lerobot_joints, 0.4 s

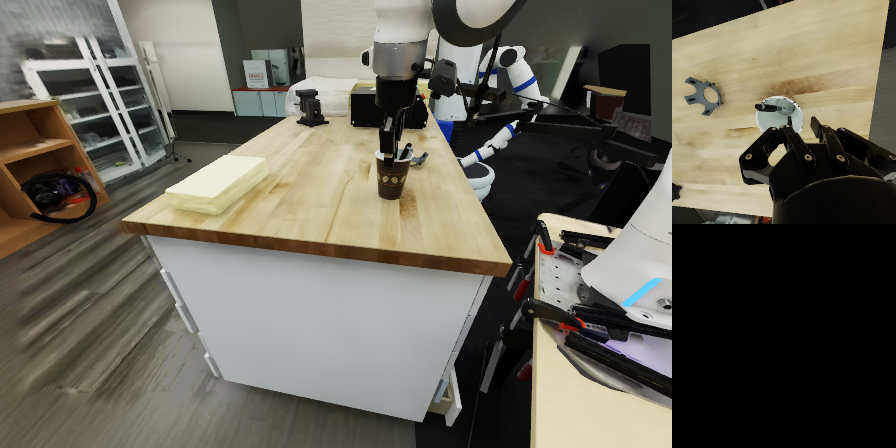R joints 4 -4 10 -132 -10 128 8, 495 95 113, 2 -14 -99, -21 97 -15, 40. Camera 287 629 313, 46 -69 -56, -84 -55 -1
{"j1.pos": 4.4, "j2.pos": -3.7, "j3.pos": 10.1, "j4.pos": -131.8, "j5.pos": -10.4, "j6.pos": 127.8, "j7.pos": 8.3, "grip.pos": 45}

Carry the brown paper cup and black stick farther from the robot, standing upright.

{"j1.pos": 4.2, "j2.pos": -2.7, "j3.pos": 9.9, "j4.pos": -132.4, "j5.pos": -10.8, "j6.pos": 129.4, "j7.pos": 8.5, "grip.pos": 38}
